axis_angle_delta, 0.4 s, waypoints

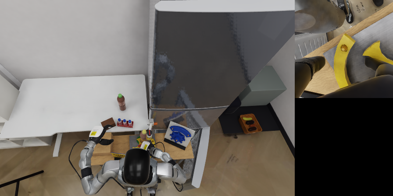R 177 -73 -39, -10 -25 -96, 42 87 -27, 73, tips -18 80 195, -20 167 201, -18 100 111, -38 101 108, -57 105 101. L 262 216 147, 28 -69 -67, 95 13 27, 85, tips 10 74 198, 10 174 200, 12 102 112, 31 108 109, 50 113 101. Camera -126 -32 1278, 53 0 -85, 4 -100 2

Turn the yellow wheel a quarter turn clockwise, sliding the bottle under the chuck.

right position: -1.4 1.8 -0.2; rotation: 0.33 0.59 0.73 1.9; gripper: 8.0; thumb: 0.0 0.0 0.0; index: 0.0 0.0 0.0; middle: 0.0 0.0 0.0; little: 0.0 0.0 0.0
left position: 0.0 0.0 0.0; gripper: 9.2; thumb: 0.0 0.1 0.0; index: 0.0 -0.1 0.0; little: 0.0 0.0 0.0
